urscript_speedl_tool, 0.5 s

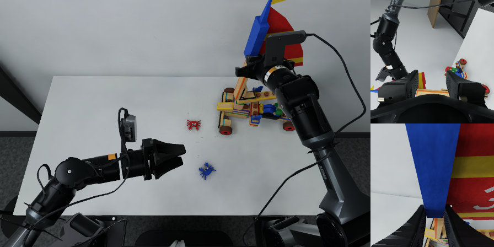R 194 497 430, -13 52 85, 99 -1 16, 22. L -11 514 160, 96 18 23, -12 96 -25, 44. Camera 884, 1 91 42, 100 -1 0

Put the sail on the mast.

speedl(in_tool([-0.015, -0.002, 0.008, 0.00, -0.01, 0.00]), a=5) # right
rq_move(236) # right
speedl(in_tool([0.000, 0.000, 0.000, 0.00, 0.00, 0.00]), a=5) # left
rq_move(142) # left
